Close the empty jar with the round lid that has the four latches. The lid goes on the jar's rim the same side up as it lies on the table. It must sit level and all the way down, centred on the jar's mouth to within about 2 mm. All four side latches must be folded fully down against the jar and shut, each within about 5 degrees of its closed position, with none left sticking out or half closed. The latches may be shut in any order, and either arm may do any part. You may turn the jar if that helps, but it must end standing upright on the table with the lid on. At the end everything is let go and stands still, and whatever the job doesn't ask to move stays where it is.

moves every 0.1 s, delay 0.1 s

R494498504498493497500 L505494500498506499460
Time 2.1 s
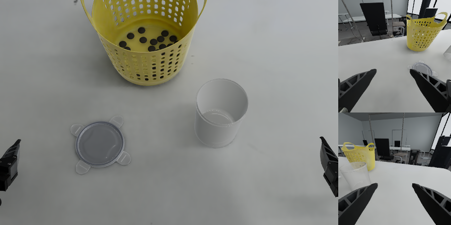C567 R576671315475529592596498527083e565652182 L424669314519557580597503475083e437659193

R489496508496485494500 L511489500495511498460
R488494512495482492500 L511486501495513499460
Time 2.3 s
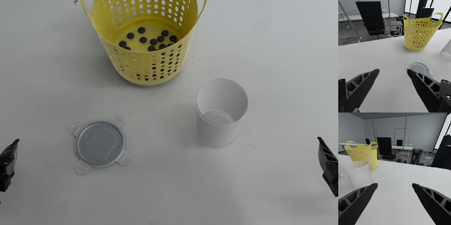C567 R574670316469532590594496534083e569652184 L426668314524558578595501469059e433659194

R489495512495483492500 L513487501495513499469
R488495511496483492500 L515488500494513499481
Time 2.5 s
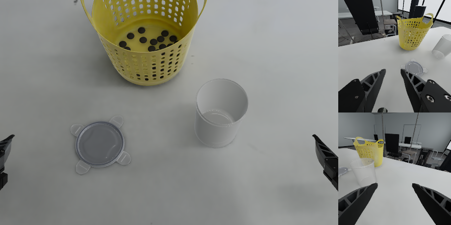C567 R571669318460537584588492546083e578652189 L429665314532561573592499460031e425657197

R488495511496483492500 L518489500494513499493
R488495511495482492500 L520492501494513500500
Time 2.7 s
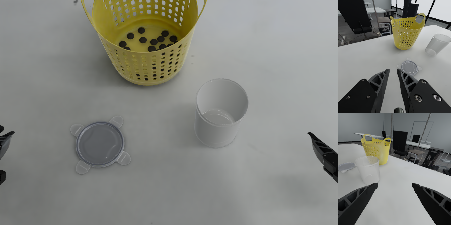C567 R569668320452542577581489557083e587650194 L432662314539564566588497452019e418655201

R488495512495482492500 L522495501494513500500
R488495512495483493500 L524500500494513500500
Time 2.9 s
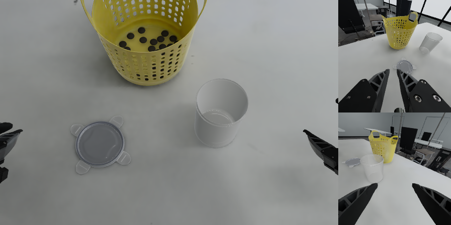C567 R566667322445548568572487568083e595648201 L437660314545566560582495443018e412652205

R488495511495483493500 L524504500493513501500
R488495511495483492500 L524510500492512503500e457460519
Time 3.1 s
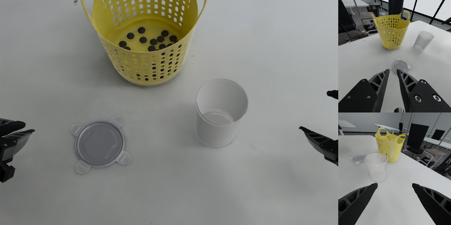C567 R563667324439553559562486577083e601645209 L442660314551568552576492435018e404647208

R488494512495483492500 L523514500493512504500e469469524
R488494512495482492500 L523520500493512504500
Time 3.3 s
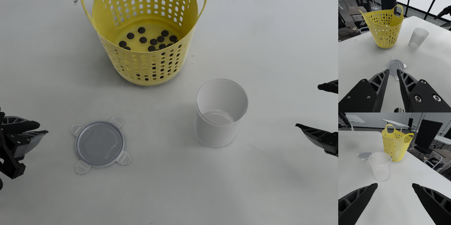C567 R560666326436559549551486585083e607640218 L447662314554572544570490429018e396639213

R489494512496482492500 L523522501494512504500
R489494512496483493500 L522525501494512506500
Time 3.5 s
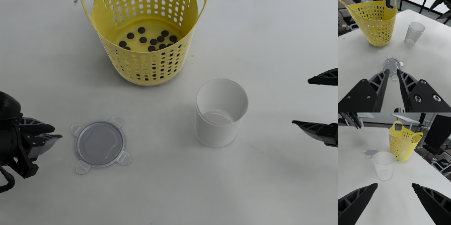C567 R558665327434563540542487590083e610637225 L451665314555575537565489425018e393636217

R490494512496483493500 L521528501494511507500
R494495510498490495500 L512517501497506505500
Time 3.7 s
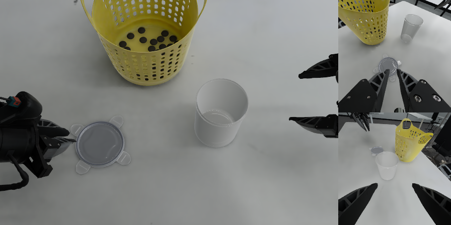C567 R556664329432567529529488595083e611634234 L456671314555578529559488420018e392635223

R494495510498491495500e501484528 L511518500498505506500e498494518
R491497508496487494500e497482535 L514527500497507508500e501496524
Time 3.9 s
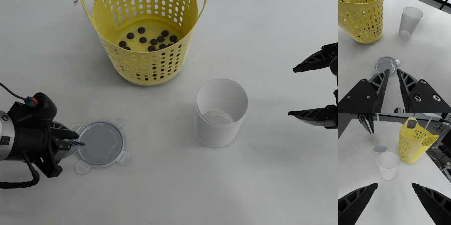C567 R554663331433571520519489598083e611631243 L459676314553582524554489417018e392634229

R494495508498490495500 L511522500497505506500
R494495509498491496500 L510519501498503507500
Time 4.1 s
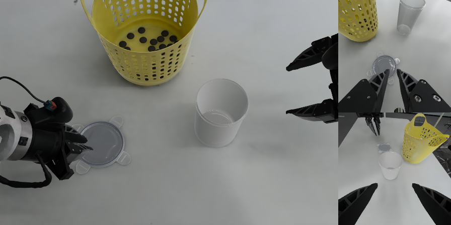C567 R553663332434574514511491599083e611628248 L462680314549584520551490415018e392633232

R494497507497489495500 L509521501499503509500
R492495509498490496500e493484527 L507521500499503508500
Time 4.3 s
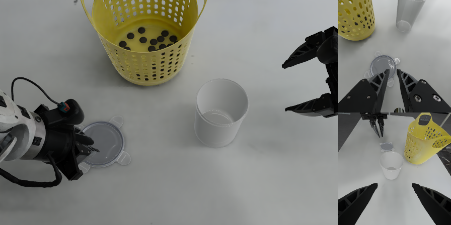C567 R552662333436576508504493600083e609627253 L464684314546587518550491414018e392632236

R495496506499494497500e499482517 L504513500500502505500
R499498505498495497500 L503511500500501505500
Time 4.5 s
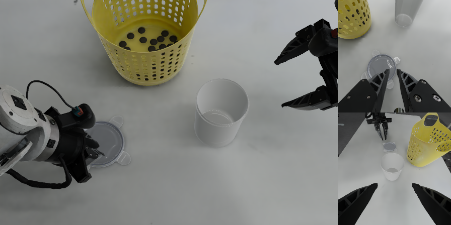C567 R549661335438578501495495600083e607624259 L466689314541590517548494413018e391628242

R498498504498494497500 L503511500500501505500
R496497504499495498500 L500510501500501505500
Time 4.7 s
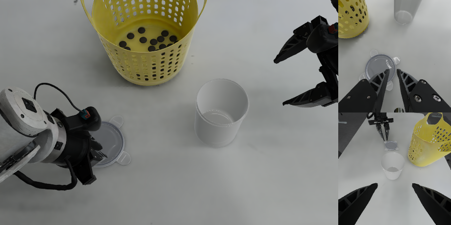C567 R549661335439580498491496600083e606621262 L467691314538591516548496412018e391626244

R497498503499496498500 L501509501500500504500
R498499502499497498500 L501507501500500503500
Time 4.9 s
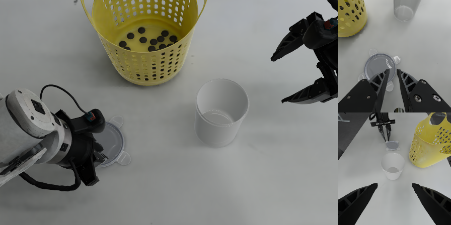C567 R548661336441580495488497599083e606619264 L467693314535592516547497412018e391625247

R498499502499497498500 L501506500500501502500
R498498502499497499500 L501506500500500502500
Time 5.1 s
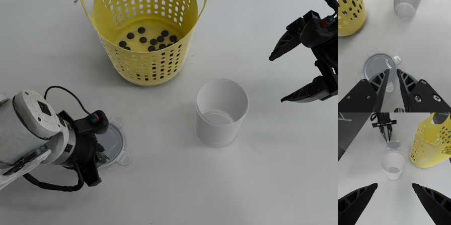C567 R548661336442581493486498599083e605617266 L467694314534593516547498412018e392623248

R498499502499497499500 L501506500500500503500
R499499502499497499500 L501505501
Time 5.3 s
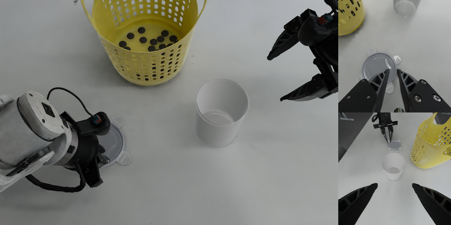C567 R547660337443581491483499599083e605615267 L468696314532593516547499412018e392623249

L500503501500501502500
L500502500
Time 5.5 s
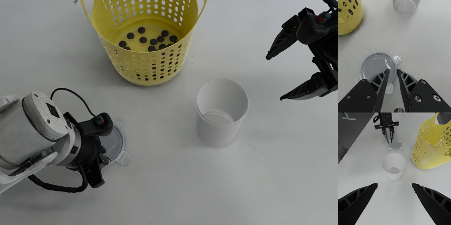C567 R547660337443582490482499598083e604614268 L468696314531594516547499412018e392622250

Re501494501
Re501494501
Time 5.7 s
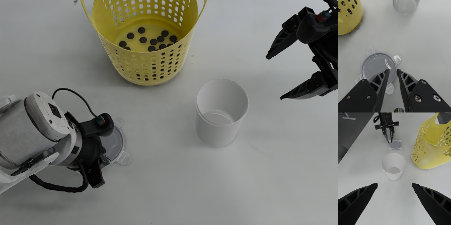C567 R547660337443582490481499598083e604613269 L468697314530594516546500411018e392622251

hold
hold
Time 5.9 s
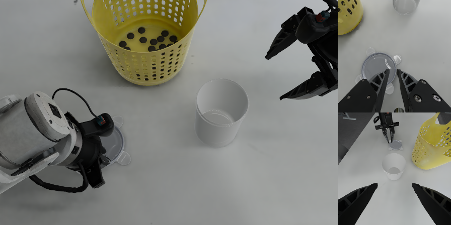C567 R547660337443582490481499598083e605612269 L468697314530594516546500411018e392622251

hold
hold
hold
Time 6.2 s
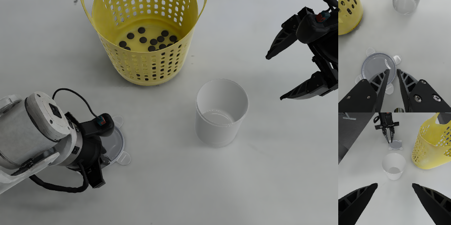C567 R547660337443582489481500598083e605612269 L468697314530594516546500411018e392622251

hold
hold
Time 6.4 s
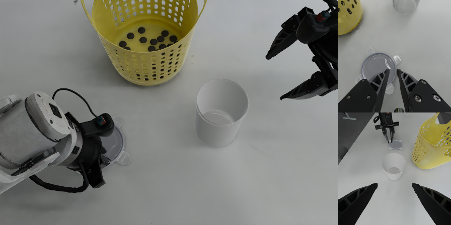C567 R547660337443582489481500598083e605612269 L468697314530594516546500411018e392622251

hold
L501502500
L501504500
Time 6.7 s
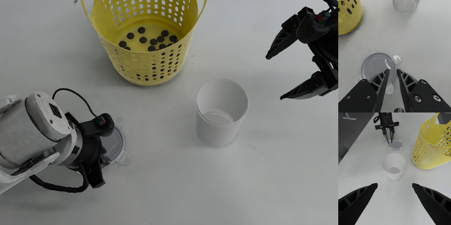C567 R547660337443582489481500598083e605612269 L468697314530594516546500411018e392622251

L501505498
L501506498
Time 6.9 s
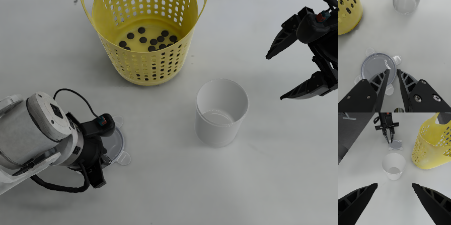C567 R547660337443582490481500598083e605612269 L468698314530594516547500411018e392622251

L502506499e500495504
L502506499e499493505
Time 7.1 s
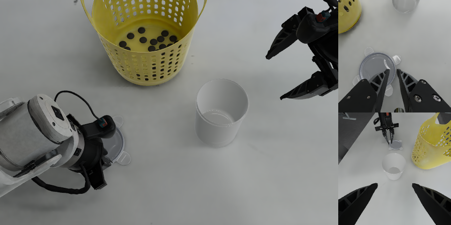C567 R547660337443582490481500598083e605612269 L469699313530594516547500411018e393622252

L499504501
L499505500
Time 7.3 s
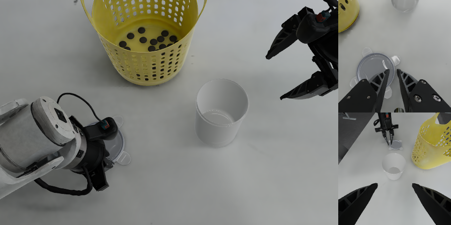C567 R547660337443582490481500598083e605612269 L469700313530594516546500411018e393621253

L499505500
L500505500
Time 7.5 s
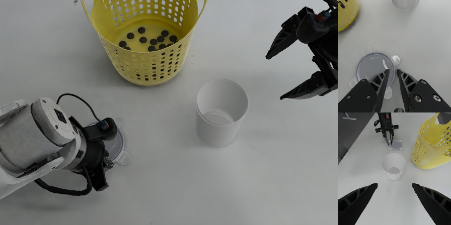C567 R547660337443582490481500598083e605612269 L469701313530594516547500411018e393621253

L500504500e500493504
L500503500e499492505
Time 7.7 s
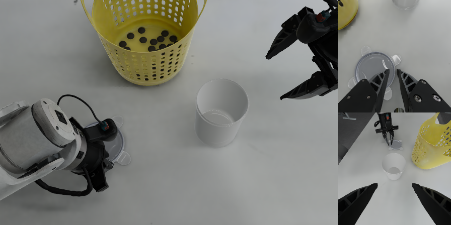C567 R547660337443582490481500598083e605612269 L469702313530594516546500411018e393621253

L499502501
L499503501
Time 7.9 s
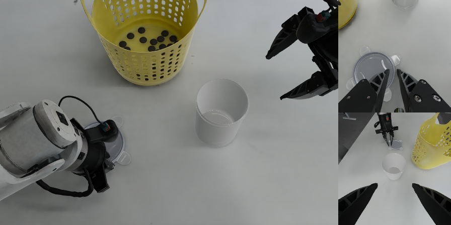C567 R547660337443582490481500598083e605612269 L469702313530594516546500411018e393620254

L500503500
L500503499
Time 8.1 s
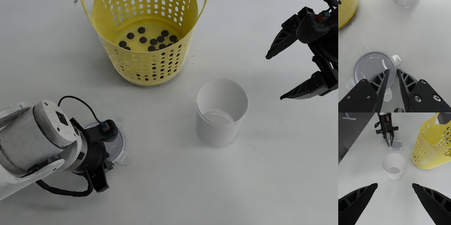C567 R547660337443582490481500598083e605612269 L469703314530594516547500411018e393620254

L500504499e500493504
L499505499e500492505
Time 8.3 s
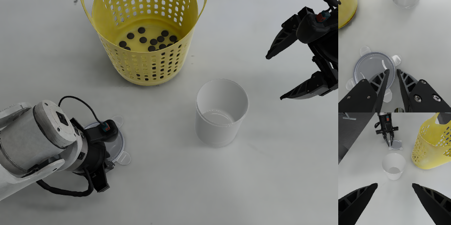C567 R547660337443582490481500598083e605612269 L469703314531594516546500411018e393619255

L500500500
L500500500500500500500
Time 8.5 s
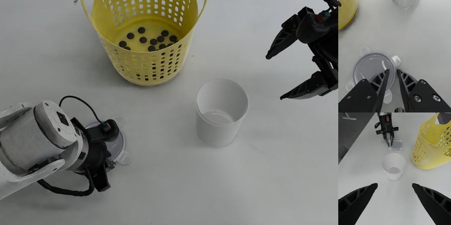C567 R547660337443582490481500598083e605612269 L470703314531594516546500411018e393618256

hold
hold
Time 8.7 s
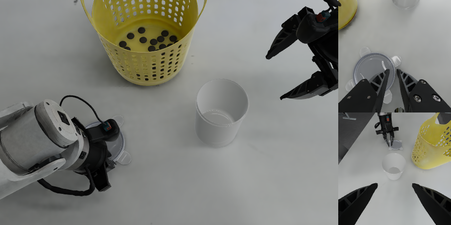C567 R547660337443582490481500598083e605612269 L470703314531594516546500411018e393617256

L499501499500500500482
L499501499500500500482
